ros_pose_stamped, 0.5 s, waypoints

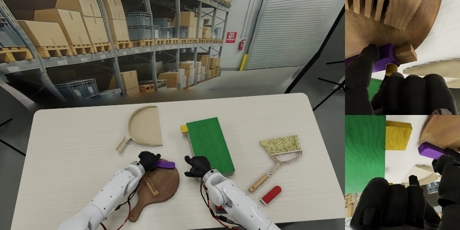R 469 -36 123, 11 74 -66, -99 12 -2, 45, tips 3 -108 208, 10 -166 201, -3 -123 128, 10 -123 116, 29 -121 107. L 530 125 27, -6 -48 -88, 99 -15 2, 32, tips -4 124 221, -6 163 205, -14 122 126, 0 125 114, 14 123 106. Camera 61 51 1369, 49 -2 -87, -7 -100 -1
right_pose: {position: {x: 0.4687, y: -0.0357, z: 0.1228}, orientation: {x: -0.607, y: 0.679, z: 0.265, w: 0.317}}
right_gripper: {position: 0.0455}
right_thumb: {thumb_x: 0.0031, thumb_y: -0.1076, thumb_z: 0.2077}
right_index: {index_x: 0.0101, index_y: -0.1655, index_z: 0.2014}
right_middle: {middle_x: -0.0033, middle_y: -0.1230, middle_z: 0.1278}
right_ring: {ring_x: 0.0098, ring_y: -0.1231, ring_z: 0.1163}
right_little: {little_x: 0.0293, little_y: -0.1209, little_z: 0.1072}
left_pose: {position: {x: 0.5302, y: 0.1246, z: 0.0273}, orientation: {x: 0.735, y: 0.630, z: -0.183, w: 0.170}}
left_gripper: {position: 0.0317}
left_thumb: {thumb_x: -0.0042, thumb_y: 0.1244, thumb_z: 0.2209}
left_index: {index_x: -0.0059, index_y: 0.1633, index_z: 0.2046}
left_middle: {middle_x: -0.0139, middle_y: 0.1224, middle_z: 0.1257}
left_ring: {ring_x: -0.0003, ring_y: 0.1250, ring_z: 0.1142}
left_little: {little_x: 0.0142, little_y: 0.1232, little_z: 0.1056}

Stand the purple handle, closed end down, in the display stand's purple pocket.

right_pose: {position: {x: 0.4501, y: -0.1120, z: 0.1254}, orientation: {x: -0.618, y: 0.655, z: 0.283, w: 0.331}}
right_gripper: {position: 0.0477}
right_thumb: {thumb_x: 0.0036, thumb_y: -0.1079, thumb_z: 0.2075}
right_index: {index_x: 0.0103, index_y: -0.1651, index_z: 0.2012}
left_pose: {position: {x: 0.5286, y: 0.1258, z: 0.0459}, orientation: {x: 0.735, y: 0.631, z: -0.187, w: 0.166}}
left_gripper: {position: 0.0000}
left_thumb: {thumb_x: -0.0044, thumb_y: 0.1243, thumb_z: 0.2210}
